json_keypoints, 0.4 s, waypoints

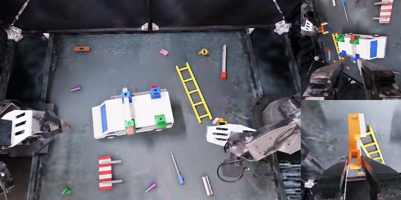R -40 -221 129, 38 -5 -92, 14 99 1, 16. L -80 217 343, 7 -59 -81, -1 81 -59, 25. Camera -188 29 822, 34 -2 -94, -3 -100 1
{"right": {"points": [-85.4, -215.4, 240.2, -42.3, -238.7, 129.2, -37.3, -203.1, 129.5]}, "left": {"points": [-88.8, 287.7, 439.5, -80.3, 235.5, 329.5, -79.7, 199.5, 355.7]}}

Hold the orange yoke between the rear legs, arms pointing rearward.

{"right": {"points": [-69.2, -127.5, 320.7, -66.4, -112.5, 201.3, -69.4, -93.1, 205.3]}, "left": {"points": [-190.8, 210.6, 378.1, -145.6, 137.3, 291.6, -161.7, 107.3, 320.0]}}
